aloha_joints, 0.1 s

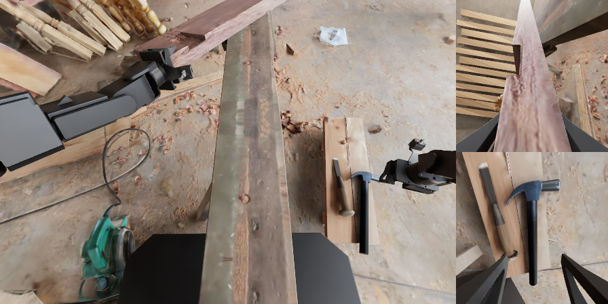R joints -47 64 97 -78 -109 -25 27, 442 -486 -148, 13 -5 -99, -33 -95 0, 64. L joints 53 -38 -80 74 -8 13 -13, 737 172 75, 91 -37 -17, -25 -17 -95, 46. Torso joints 275. Base. Camera 216 27 442, 50 0 -87, -1 -100 0
[0.933, -0.656, -1.388, 1.300, -0.138, 0.235, -0.223, 0.46, -0.816, 1.125, 1.687, -1.358, -1.899, -0.438, 0.465, 0.64, 0.275, 0.000, 0.000, 0.000]

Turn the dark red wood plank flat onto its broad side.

[0.915, -0.637, -1.425, 1.248, -0.251, 0.303, -0.225, 0.00, -0.816, 1.125, 1.687, -1.358, -1.899, -0.438, 0.465, 0.65, 0.275, 0.000, 0.000, 0.000]
